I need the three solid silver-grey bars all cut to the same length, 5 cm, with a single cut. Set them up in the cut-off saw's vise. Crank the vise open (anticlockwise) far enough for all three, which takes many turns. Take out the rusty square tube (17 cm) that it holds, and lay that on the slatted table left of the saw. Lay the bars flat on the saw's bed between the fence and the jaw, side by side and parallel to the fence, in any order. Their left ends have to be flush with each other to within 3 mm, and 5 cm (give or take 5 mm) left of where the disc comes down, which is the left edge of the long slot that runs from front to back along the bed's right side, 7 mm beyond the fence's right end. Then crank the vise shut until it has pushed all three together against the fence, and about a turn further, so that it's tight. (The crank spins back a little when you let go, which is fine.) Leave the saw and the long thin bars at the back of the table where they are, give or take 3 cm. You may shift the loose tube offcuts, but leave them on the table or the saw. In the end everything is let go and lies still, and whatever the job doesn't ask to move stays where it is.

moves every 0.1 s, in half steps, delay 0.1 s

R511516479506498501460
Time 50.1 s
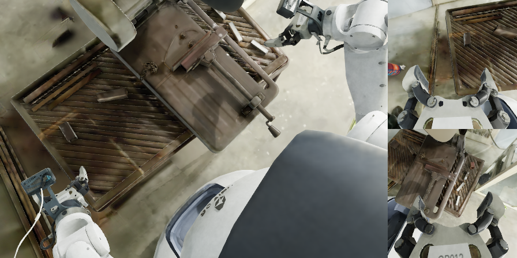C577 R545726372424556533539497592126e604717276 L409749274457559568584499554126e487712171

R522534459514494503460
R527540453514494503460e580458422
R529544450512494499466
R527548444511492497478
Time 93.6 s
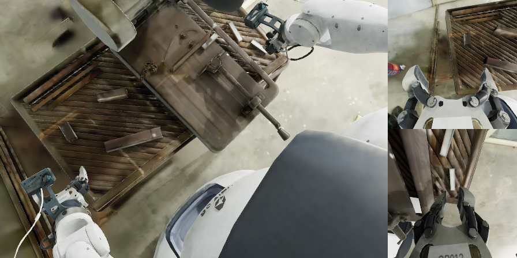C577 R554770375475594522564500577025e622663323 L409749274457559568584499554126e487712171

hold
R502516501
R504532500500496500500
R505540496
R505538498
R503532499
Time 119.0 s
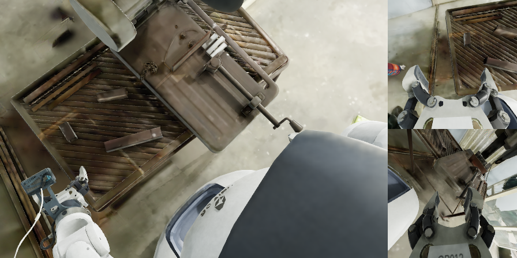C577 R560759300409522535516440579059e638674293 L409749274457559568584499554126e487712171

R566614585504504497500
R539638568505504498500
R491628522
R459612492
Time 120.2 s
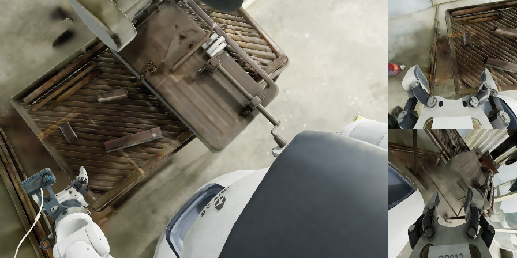C577 R550763290410523537517439578059e640678279 L409749274457559568584499554126e487712171

R573466572e515436526
R586516591
R580578592
R564618584
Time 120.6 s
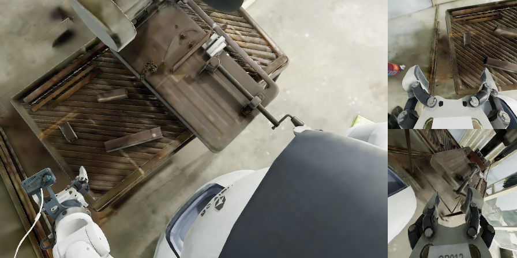C577 R563762303409522536517440578059e641672284 L409749274457559568584499554126e487712171

R526634554
R493636526
R452600479
R426566452
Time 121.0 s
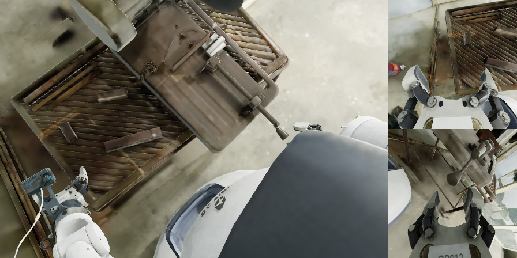C577 R567787310410523537516439578059e633691276 L409749274457559568584499554126e487712171

R415500421
R410450409
R427392411e548432478
R446362426e557410487
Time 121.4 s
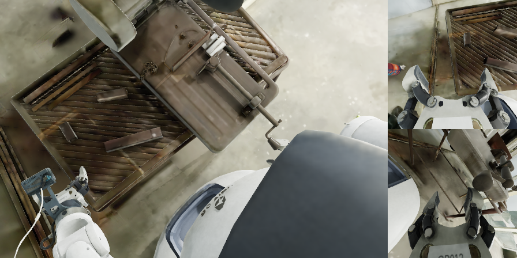C577 R551785296410524537516438577060e632693272 L409749274457559568584499554126e487712171

R493362474
R522368505
R555416550
R574458573e515434535
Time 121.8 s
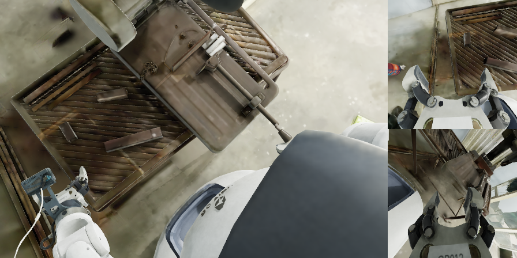C577 R553758293410522537517440578059e642675276 L409749274457559568584499554126e487712171

R581528591e503492504
R583578596
R559620581505502496500
R528640558
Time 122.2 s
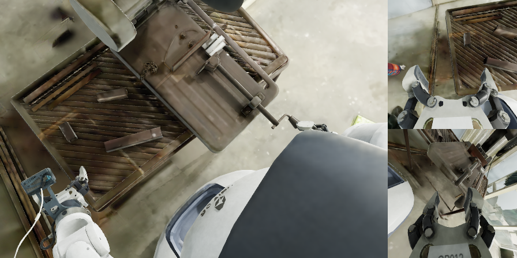C577 R568771310410523536516439578059e639678277 L409749274457559568584499554126e487712171

R484628514
R452608484
R463558480
R487516500
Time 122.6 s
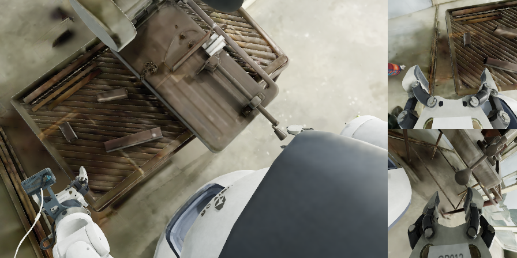C577 R564791309410523537516439577059e630697273 L409749274457559568584499554126e487712171

R500502504
hold
hold
R462494462
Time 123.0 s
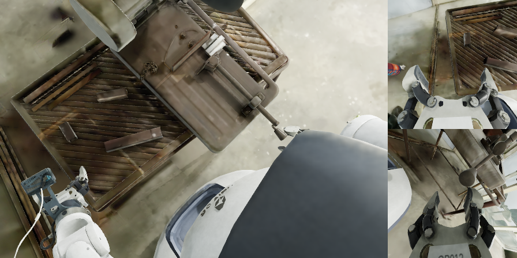C577 R563792309410522537516439577059e628698272 L409749274457559568584499554126e487712171

R423488423
R412436401
R423392407
R458364435
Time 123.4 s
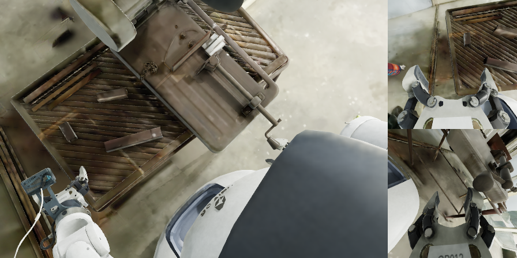C577 R548782294411524538516437576059e633690270 L409749274457559568584499554126e487712171

R487354461495498504500
R529382509e546392529
R554408544e531400532
R578474580
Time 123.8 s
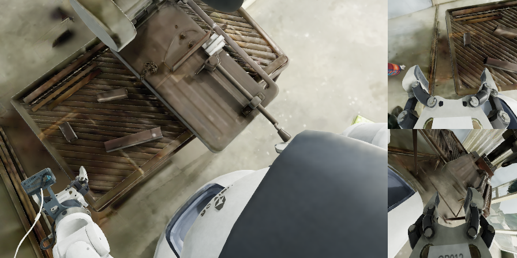C577 R551760292410523536516440578059e642675274 L409749274457559568584499554126e487712171

R585522592
R576584588
R559622581
R519634549
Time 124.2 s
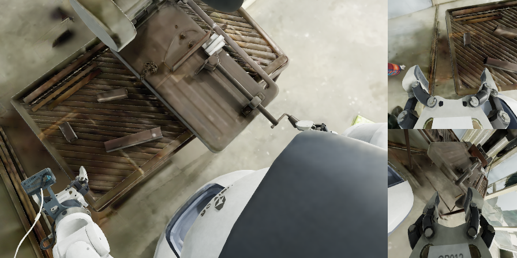C577 R566768308409523535516440578059e641676277 L409749274457559568584499554126e487712171

R487634520
R446596474
R423558445
R412492415
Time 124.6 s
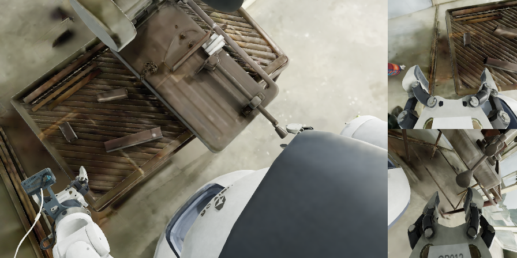C577 R562791309410523537516438577059e630696272 L409749274457559568584499554126e487712171

R412442406
R430386413
R453358430e558404488
R497364471e555392507
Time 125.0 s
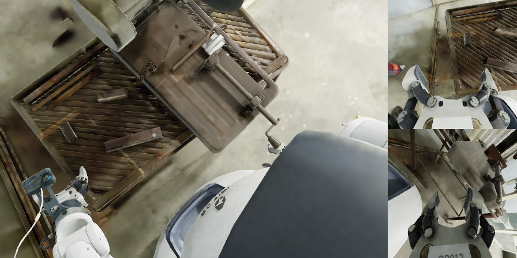C577 R547778292410524537515438577060e635688269 L409749274457559568584499554126e487712171

R529372513
R559424559
R576468579
R581536591
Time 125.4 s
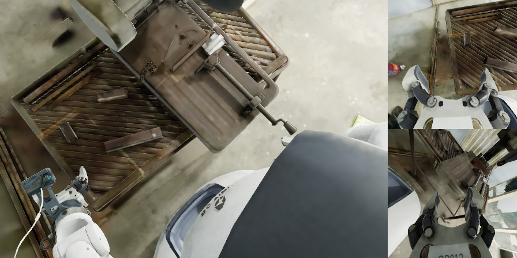C577 R554758297410522537517440578059e643672274 L409749274457559568584499554126e487712171

R579586590
R553624576
R522640552
R477624508
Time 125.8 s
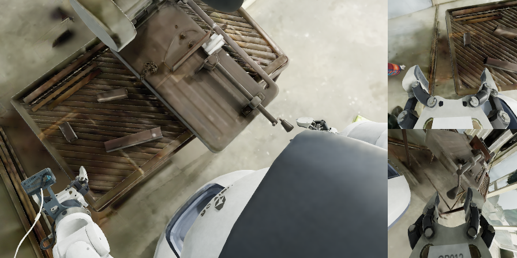C577 R568776312409523536516439578059e638682275 L409749274457559568584499554126e487712171

R449602477
R423544436
R410496418
R412428406
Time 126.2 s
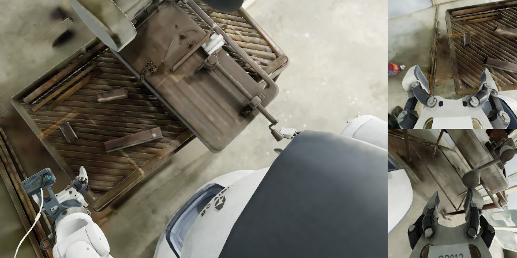C577 R557792305410524537515438577059e629697270 L409749274457559568584499554126e487712171

R423384410e552426471
R463360437e559402491
R496354473
R535388519
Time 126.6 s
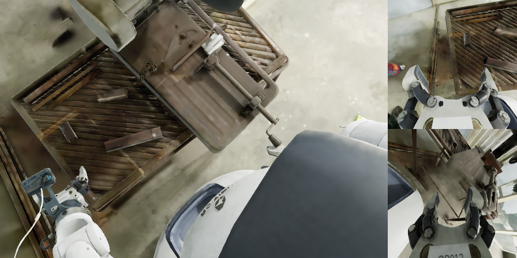C577 R547767291410524537516439577059e639681268 L409749274457559568584499554126e487712171

R557416551
R577482581
R584532594
R574592587
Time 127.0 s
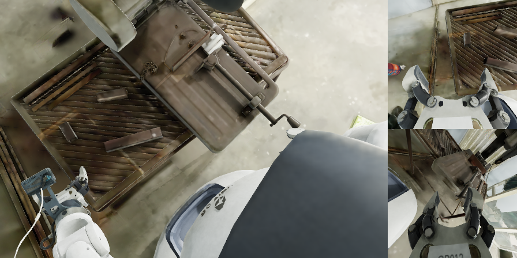C577 R558759302409522536517440578059e643671275 L409749274457559568584499554126e487712171

R555626579
R513634543
R482630513
R453590477
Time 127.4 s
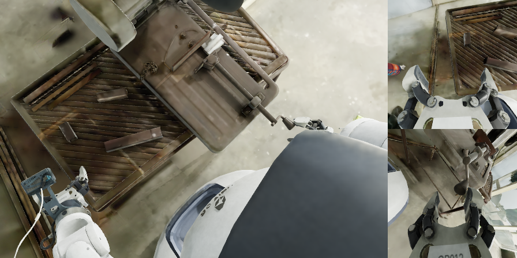C577 R566786313410523536516439577060e634690273 L409749274457559568584499554126e487712171

R442554460
R437512444
R436486437
R440456434
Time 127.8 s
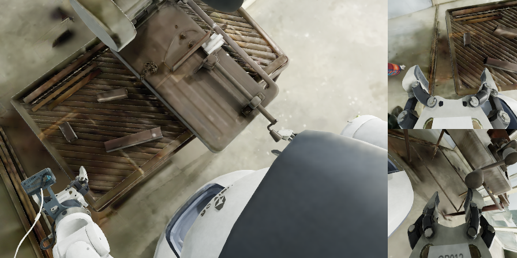C577 R555792304410524537515438577060e629697269 L409749274457559568584499554126e487712171

R445440437
R458430446e531456480
R465426454e530452482
R481432476
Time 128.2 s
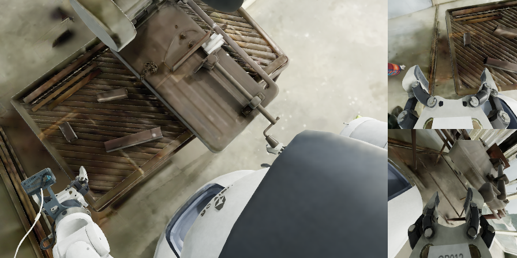C577 R546781293410524536515439578060e633692266 L409749274457559568584499554126e487712171

R488436484
R493460496
R495482502
R497494505
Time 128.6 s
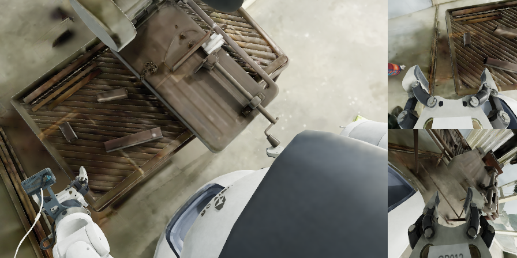C577 R545773290410524536515439578059e637685265 L409749274457559568584499554126e487712171

R497494505
R497496505
R497496505
R497496505
R497496505
R497496505
R497496505
R497498505
R497498505
R497498505
R497498505
R516500486
R535502469
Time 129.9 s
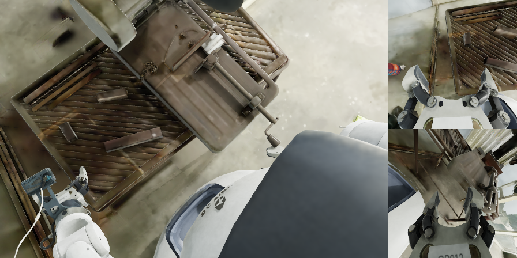C577 R545772290410522536516439578059e637684265 L409749274457559568584499554126e487712171

R547514455
R550518449
R531514467e499494472
R514512482e499496481
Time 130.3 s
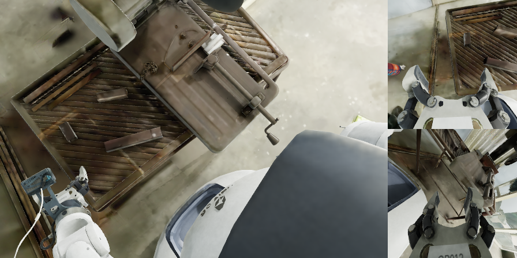C577 R552772283409521537517438577059e638683262 L409749274457559568584499554126e487712171

R507508495
R506506492
R506506492
R505506491
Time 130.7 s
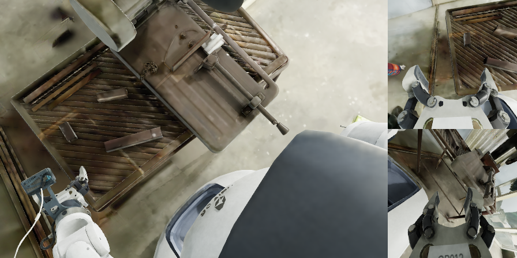C577 R553772283410522537517438577059e637683260 L409749274457559568584499554126e487712171

R503506495
R502504496
hold
hold
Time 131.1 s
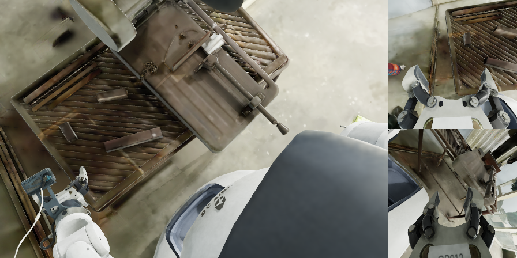C577 R553773282410522537516439577059e637683260 L409749274457559568584499554126e487712171

hold
hold
hold
hold
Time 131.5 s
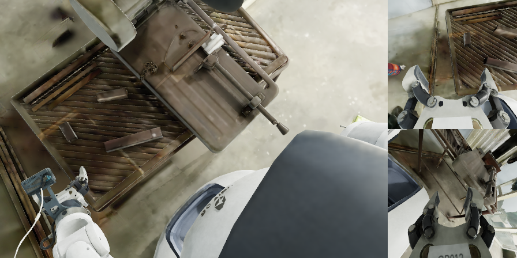C577 R553773282410523537516439577059e637683260 L409749274457559568584499554126e487712171

hold
hold
hold
hold
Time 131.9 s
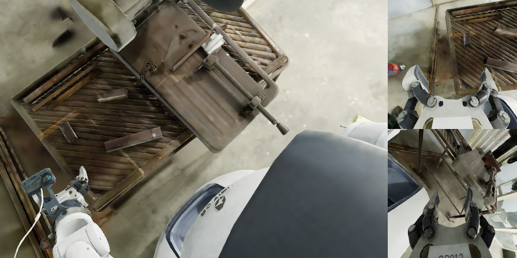C577 R553773282410523537516439577059e637683260 L409749274457559568584499554126e487712171

hold
hold
hold
hold
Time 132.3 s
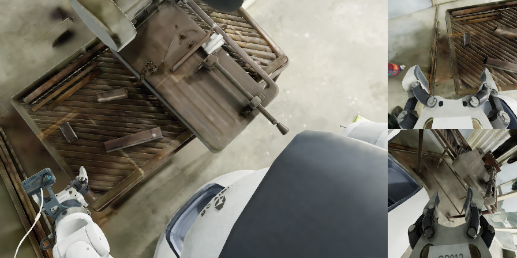C577 R553773282410523537516439577059e637683260 L409749274457559568584499554126e487712171

done
